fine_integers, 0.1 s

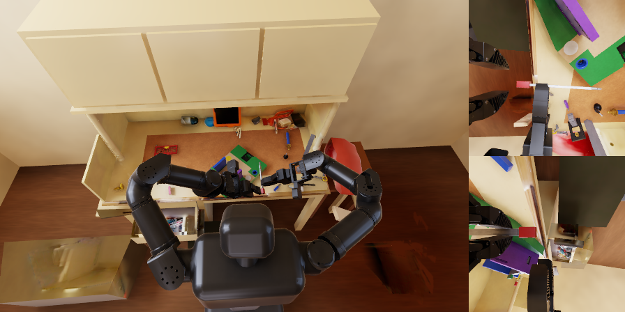R 433 -130 88, 7 80 -60, -10 61 79, 12. L 362 -80 119, 14 -58 -80, -2 -81 58, 36. Camera -165 36 1249, 55 -2 -83, -5 -100 -1
43252,-13038,8769,-834,27162,13466,1157,36199,-8034,11898,25134,340,1879,3560

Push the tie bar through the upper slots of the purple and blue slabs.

42276,-12018,7651,-2007,26886,14012,0,36672,-8763,10740,25195,270,1982,3600
